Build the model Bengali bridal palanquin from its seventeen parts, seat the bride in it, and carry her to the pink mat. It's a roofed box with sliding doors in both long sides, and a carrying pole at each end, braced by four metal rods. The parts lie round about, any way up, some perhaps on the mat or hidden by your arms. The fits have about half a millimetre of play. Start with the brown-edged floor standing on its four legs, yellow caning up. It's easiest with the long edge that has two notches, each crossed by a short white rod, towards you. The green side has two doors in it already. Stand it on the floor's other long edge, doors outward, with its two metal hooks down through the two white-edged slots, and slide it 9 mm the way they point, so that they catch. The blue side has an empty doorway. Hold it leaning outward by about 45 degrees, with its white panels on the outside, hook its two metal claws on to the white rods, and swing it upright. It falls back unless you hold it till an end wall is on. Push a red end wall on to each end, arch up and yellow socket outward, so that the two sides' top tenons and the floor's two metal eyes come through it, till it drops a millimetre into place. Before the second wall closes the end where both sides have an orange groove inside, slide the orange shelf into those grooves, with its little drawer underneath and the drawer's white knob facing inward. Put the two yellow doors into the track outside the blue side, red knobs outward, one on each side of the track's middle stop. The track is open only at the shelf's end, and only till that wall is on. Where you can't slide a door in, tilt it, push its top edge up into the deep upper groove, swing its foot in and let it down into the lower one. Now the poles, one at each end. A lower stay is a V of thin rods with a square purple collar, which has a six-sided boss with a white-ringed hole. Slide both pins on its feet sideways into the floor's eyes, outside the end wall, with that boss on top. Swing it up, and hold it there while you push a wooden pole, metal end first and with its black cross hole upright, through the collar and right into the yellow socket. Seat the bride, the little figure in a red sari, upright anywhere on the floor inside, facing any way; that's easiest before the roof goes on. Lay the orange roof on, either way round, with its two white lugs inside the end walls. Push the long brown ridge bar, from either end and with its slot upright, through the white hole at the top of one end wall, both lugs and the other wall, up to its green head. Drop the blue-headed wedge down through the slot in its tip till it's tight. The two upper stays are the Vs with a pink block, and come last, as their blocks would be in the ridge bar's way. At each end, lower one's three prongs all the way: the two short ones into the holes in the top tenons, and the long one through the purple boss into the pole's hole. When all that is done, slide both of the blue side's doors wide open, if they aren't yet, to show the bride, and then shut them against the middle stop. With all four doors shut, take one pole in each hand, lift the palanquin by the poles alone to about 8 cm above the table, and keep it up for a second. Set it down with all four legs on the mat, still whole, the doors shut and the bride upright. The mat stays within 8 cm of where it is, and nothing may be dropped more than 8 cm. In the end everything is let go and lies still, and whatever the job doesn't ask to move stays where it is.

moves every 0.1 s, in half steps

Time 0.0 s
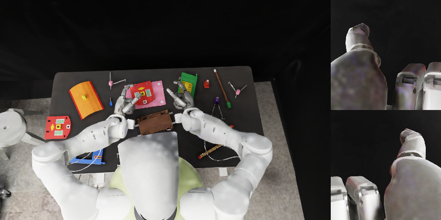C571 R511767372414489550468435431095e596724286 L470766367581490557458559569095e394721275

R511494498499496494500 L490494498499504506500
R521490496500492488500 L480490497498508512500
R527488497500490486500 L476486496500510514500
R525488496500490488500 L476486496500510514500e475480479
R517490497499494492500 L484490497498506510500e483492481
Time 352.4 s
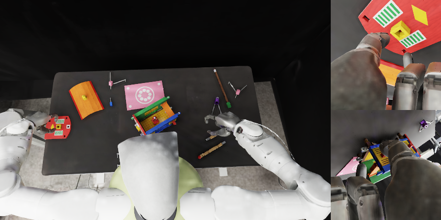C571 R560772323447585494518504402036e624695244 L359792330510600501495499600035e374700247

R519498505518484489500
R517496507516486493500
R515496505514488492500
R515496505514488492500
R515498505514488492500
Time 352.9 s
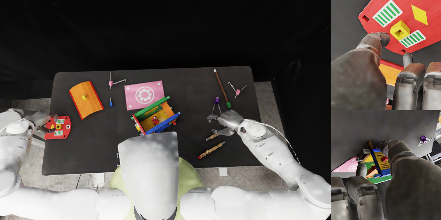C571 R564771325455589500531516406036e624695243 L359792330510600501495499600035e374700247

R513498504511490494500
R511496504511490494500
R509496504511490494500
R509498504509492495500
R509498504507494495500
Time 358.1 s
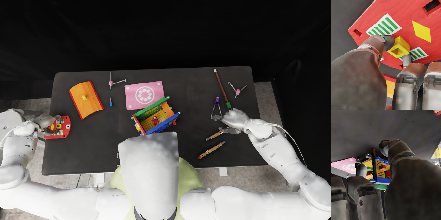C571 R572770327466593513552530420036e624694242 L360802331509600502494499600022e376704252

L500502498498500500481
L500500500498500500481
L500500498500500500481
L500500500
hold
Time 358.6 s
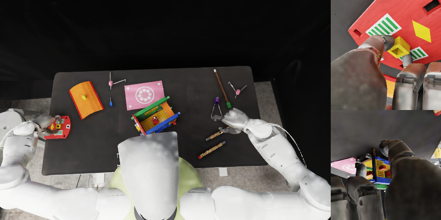C571 R572770327466593513552530420036e624694242 L360802331509600502494499600022e376704252

hold
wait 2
L500474500
L500450500
L496422501
L498406502
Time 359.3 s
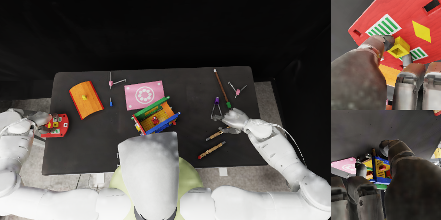C571 R572770327466593513552530420036e624694242 L360790331509600501495500600022e374699246

L503396505
L509392506502502500490
L533404518504508503490
L558418531503512505490
L546450526503508505490
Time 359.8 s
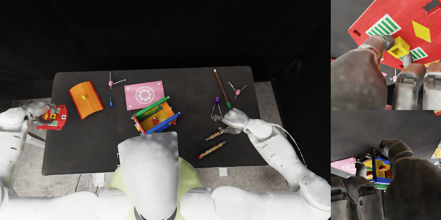C571 R572770327466593513552530420036e624694242 L368767334507600502500498600022e372694238

L525476517502504502490
L521488510500504502490
L524488512502506502490
L522486512
L522486512502504502490
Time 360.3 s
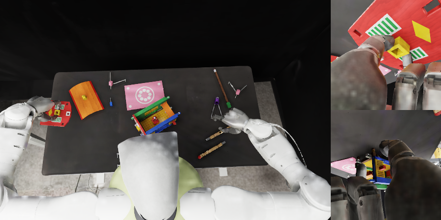C571 R572770327466593513552530420036e624694242 L375763338505600503505497600022e372694238

L522488512502506502490
L520488512
L520490512502504502490
L524490512
L524490512502504502490
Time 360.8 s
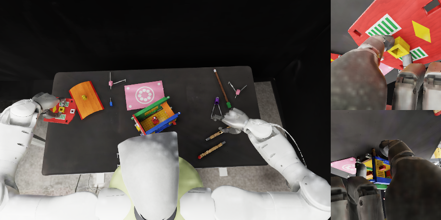C571 R572770327466593513552530420036e624694242 L381760341503600503509496600022e373694240

L524490512502506502490
L524492514502506502490
L524492514502506502490
L524490512
L522490512500504502490
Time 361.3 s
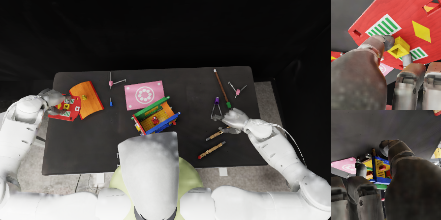C571 R572770327466593513552530420036e624694242 L387758344501600504514496599022e373694243

L522492512502504502490
L524494512502506502490
L524494512
L527492511502504500490
L527492511502506502490
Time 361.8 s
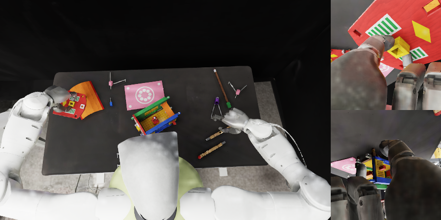C571 R572770327466593513552530420036e624694242 L393756347500600505518495598022e373694246

L524492512502506502490
L526492513502506502490
L522494512
L525494510500504500490
L527494509500504500490
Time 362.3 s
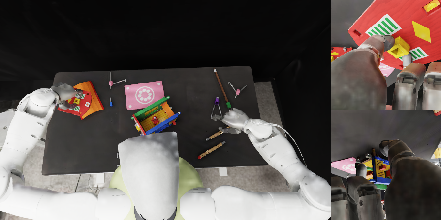C571 R572770327466593513552530420036e624694242 L400755350499600506523495597022e374694249

L527494509502506502490
L527494509502506502490
L527494509
L527496509502504502490
L527496509502506502490
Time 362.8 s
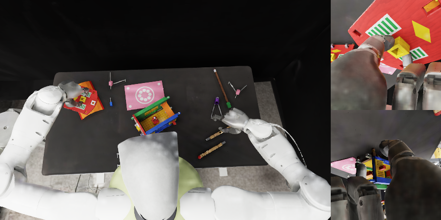C571 R572770327466593513552530420036e624694242 L406753352497600507527494596022e375694252

L523494508
L525494508500504502490
L527496507500506502490
L527496507
L527496507502504500490
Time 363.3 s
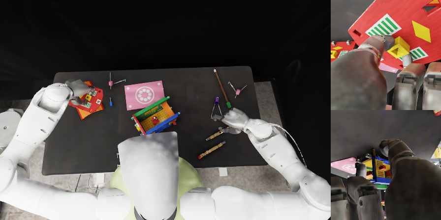C571 R572770327466593513552530420036e624694242 L414752354496600507531495595022e376694256

L529496507502506500490
L527496507500506502490
L527494507e505488517
L525496507502504500490e506488513
L525494507502506500490
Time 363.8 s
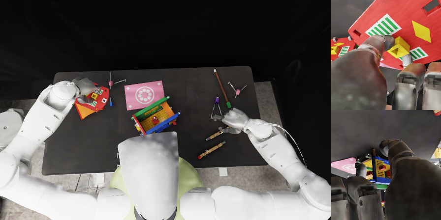C571 R572770327466593513552530420036e624694242 L420752355496600507535495593022e377693259

L528498503500506502490
L530498503
L528496505502504502490
L528496505
L528498505500504500490
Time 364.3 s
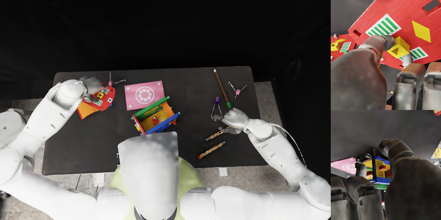C571 R572770327466593513552530420036e624694242 L428751356494600508539495592022e379693263

L528498503500506500490
L526498503
L526498503500504502490
L528498501500506502490
L530498501
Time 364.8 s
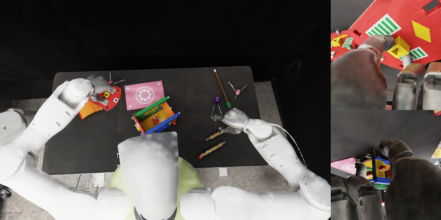C571 R572770327466593513552530420036e624694242 L435751357494599508543496590022e381692267

L528498503500504500490
L528498501500506500490
L528498501
L528498501500504502490
L526500501
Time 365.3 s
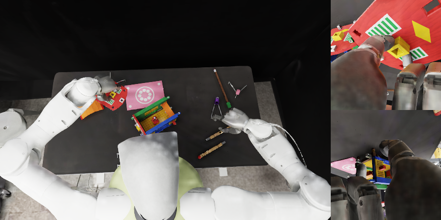C571 R572770327466593513552530420036e624694242 L443750357493599508547496588022e383692271

L526500501500504500490
L528500501500506500490
L531500499
L529500499500504502490
L529500499500504502490
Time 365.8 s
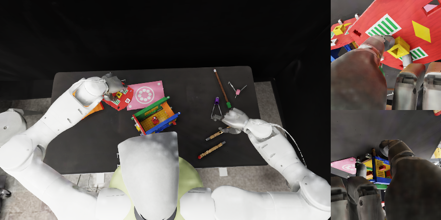C571 R572770327466593513552530420036e624694242 L450750357493599508551497586022e386692275

L528498501500504500490
L529498499500506500490
L527500499
L527500499500504500490
L527500499
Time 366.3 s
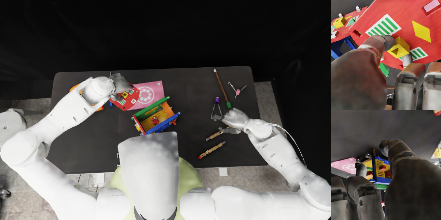C571 R572770327466593513552530420036e624694242 L457750357493599508554497584022e388692278

L529502499500504502490
L529502497500506502490
L529500497
L529500499500504500490
L529502499
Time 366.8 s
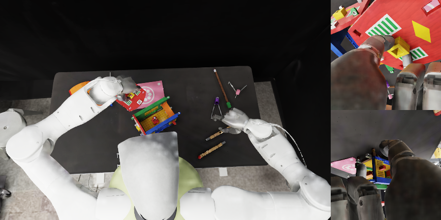C571 R572770327466593513552530420036e624694242 L465750356492599508557497582022e392693282

L525502498498504500490
L525500496498504502490
L529500497500504502490
L529500497500504500490
L527502497500504500490
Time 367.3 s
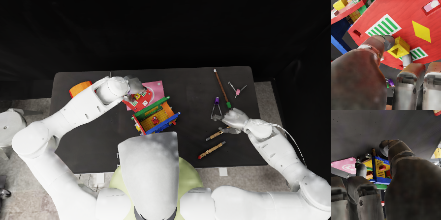C571 R572770327466593513552530420036e624694242 L472751355492599508560499580022e395693286

L529502497500504500490
L529502497
L527502497500504500490
L525500496e516490513
L527500495498504500490e516490513
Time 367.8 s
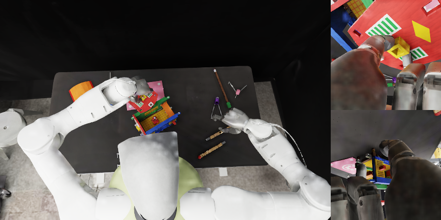C571 R572770327466593513552530420036e624694242 L479751354492599508563499578022e399692289

L529500497500504500490
L527502495500504502490
L527502495498504502490
L529502495498504500490
L529502495500504500490
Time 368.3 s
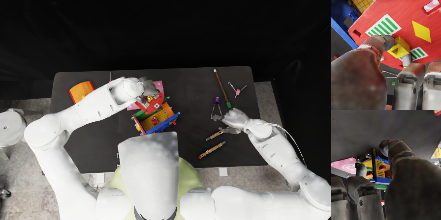C571 R572770327466593513552530420036e624694242 L487752353492599507566500575022e404692292

L527502495500504500490
L525502494
L525502494500504500490
L528502493
L528502493498504500490
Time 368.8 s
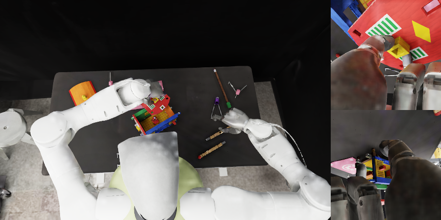C571 R572770327466593513552530420036e624694242 L494752351492599507568500573022e408693295

L526504492498504500490
L528504491498504500490
L528502493500504500490
L528502493500504500490
L526502492
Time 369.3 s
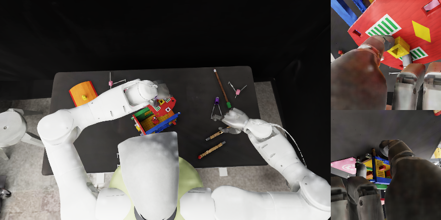C571 R572770327466593513552530420036e624694242 L501753349492599506571501571022e412693297

L524504490498504500490
L524504490
L526504490498504498490
L526504490
L526504488500504500490
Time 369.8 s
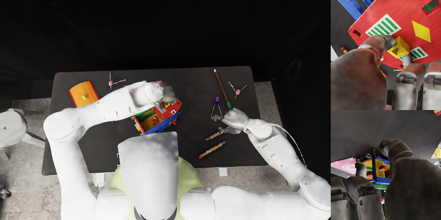C571 R572770327466593513552530420036e624694242 L507754347493600505573501568022e416694299

L526504488500504500490
L526504488498504500490
L524504490
L522504488498502498490
L523506486
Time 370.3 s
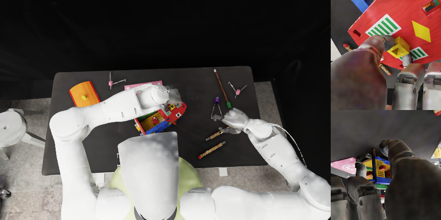C571 R572770327466593513552530420036e624694242 L514755344494600505575501566022e420695301

L523506484498504498490e513496504
L523504484e515494505
L523504486498504500490
L523506484
L523506484498502498490
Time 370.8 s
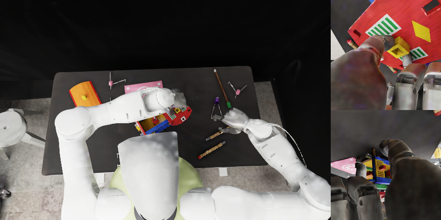C571 R572770327466593513552530420036e624694242 L520757339495600503577502564022e424696302

L521504485
L519506483498502498490
L518508479
L516508478498502498490
L516508478
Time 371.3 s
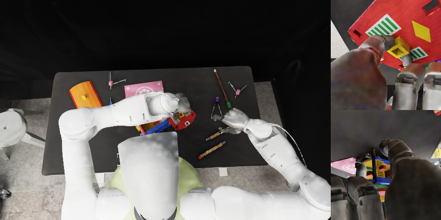C571 R572770327466593513552530420036e624694242 L524758335497600502578501563022e426698302

L518508479498502498490
L518508477496502497490
L518508479497502495490
L516506480
L514508480
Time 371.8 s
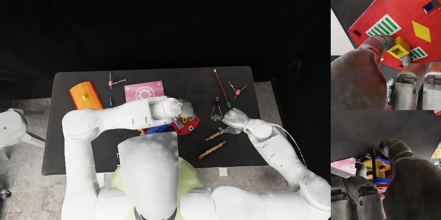C571 R572770327466593513552530420036e624694242 L529760329499600500579500561022e428700302

L512512478498502498490
L512512478496502497490
L512512478496500497490
L512512476
L512512478499500496490
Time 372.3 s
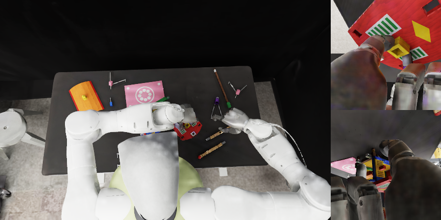C571 R572770327466593513552530420036e624694242 L532764323502600498579500561022e429704302

L512512478
L512512480498502498490
L511514482
L509518481498500498490
L509520481496500497490
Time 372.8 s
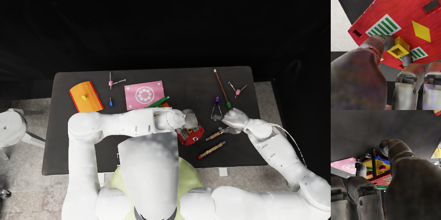C571 R572770327466593513552530420036e624694242 L535768318504600496580499560022e430707302

L509520483e506504501
L509520483498502498490e506504501
L511520484
L509520481498500498490
L509518485
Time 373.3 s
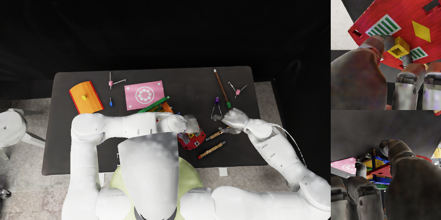C571 R572770327466593513552530420036e624694242 L537773313506600495580499560022e432710302

L506522491
L503526494
L503528494500500498490
L503528494
L503528496
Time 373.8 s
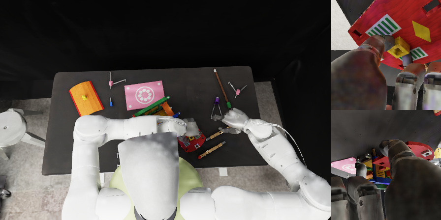C571 R572770327466593513552530420037e624694242 L538779312506600495580498560022e432713301

L503526496
L503526494498502500490
L503524496
L502522498
L502522498
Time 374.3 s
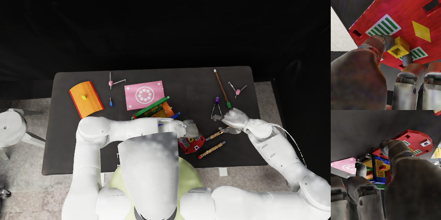C571 R572770327466593513552530420037e624694242 L538786311506600494581498559022e434716300

L500520498
L500516498
L500514500
L500514500
L500514500
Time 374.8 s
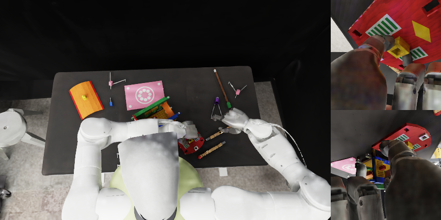C571 R572770327466593513552530420037e624694242 L538790311506600494581498559022e435717300

L502512498
L502510498
L500508498
L500508500
L500508500
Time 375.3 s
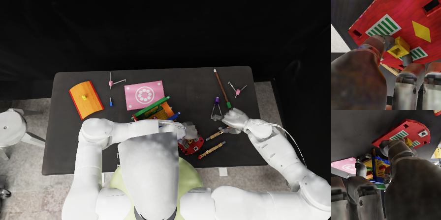C571 R572770327466593513552530420037e624694242 L538793311506600494581498559022e436718299

L500508500
L500508500
L502506498
L502506498
L500508500
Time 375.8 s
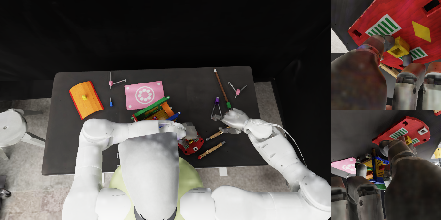C571 R572770327466593513552530420037e624694242 L538795311506600494581498559022e436719299

L500508500
L500508500
L500506500
L500506498
L502504498
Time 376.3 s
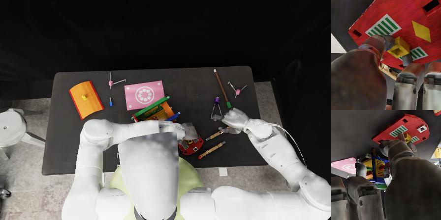C571 R572770327466593513552530420037e624694242 L538797311506600494581498559022e436720299

hold
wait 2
L500502500
L500506500500500498490
L500508500
L500508500
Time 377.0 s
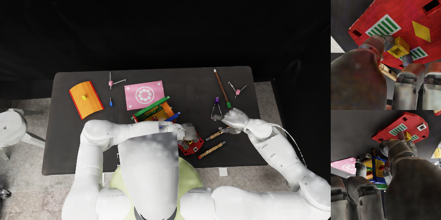C571 R572770327466593513552530420037e624694242 L538798311507600494581498559022e437721299

L500508500502498498490
L500508500
L500508500
L500504500
L500504500
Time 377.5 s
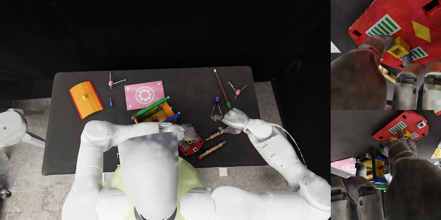C571 R572770327466593513552530420037e624694242 L538799311508600495580497560022e437722298

L500508502
L500508500
L500508500
L500508500e497514493
L500504500e495512493
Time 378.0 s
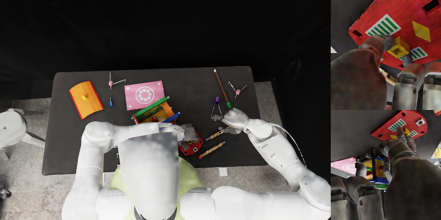C571 R572770327466593513552530420037e624694242 L539801311508600495580496559022e437723297

L498506500
L500508500
L500508498
L500500500
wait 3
L498498500500500500517
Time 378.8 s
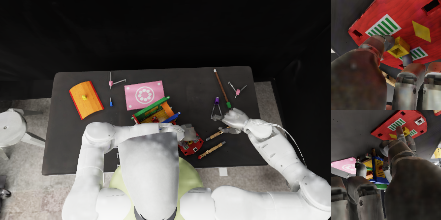C571 R572770327466593513552530420037e624694242 L539802311508600495580496560022e437724297

L498496500500500500517
L500496500500500500514
hold
hold
hold
L502488500
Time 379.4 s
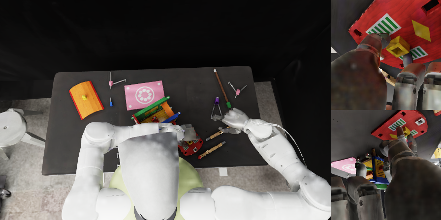C571 R572770327466593513552530420037e624694242 L539801311508600495580496559033e437724297

L504476501
L504472503
L502474500
L502474500
L504474501
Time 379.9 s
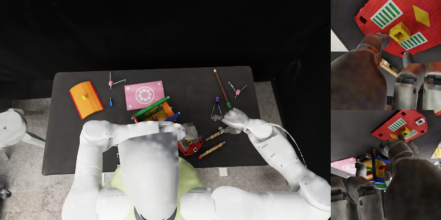C571 R572770327466593513552530420037e624694242 L539795311508600495580496559033e436721298

L506472501
L506472501
L504472501
L502480500
L502480500500500500491
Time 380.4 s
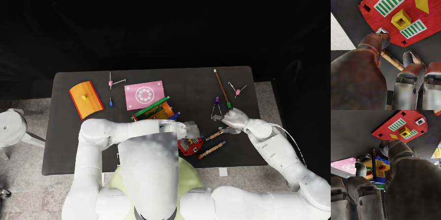C571 R572770327466593513552530420037e624694242 L541788311508600495580496559032e435719299

L500476500500500500491
L500472502
L500472502
L500472500
L500472500
